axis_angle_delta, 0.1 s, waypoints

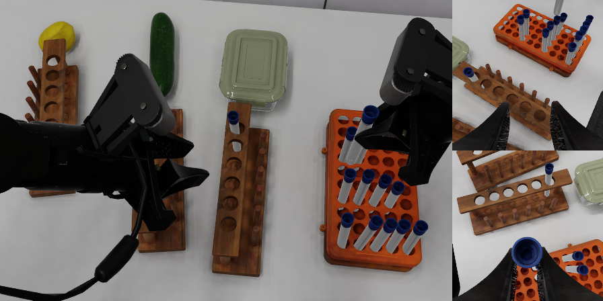R 318 -152 254, 18 57 -80, 96 -28 1, 12. L 266 39 245, 37 -64 -68, -86 -52 2, 29. Camera 11 -25 739, 49 5 -87, 9 -100 0

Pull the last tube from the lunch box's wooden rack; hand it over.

right position: 4.3 -3.7 -1.4; rotation: 0.01 -0.02 -1.00 2.0; gripper: 0.0
left position: 3.4 0.0 -3.0; rotation: 0.03 -0.08 1.00 10.8; gripper: 3.0
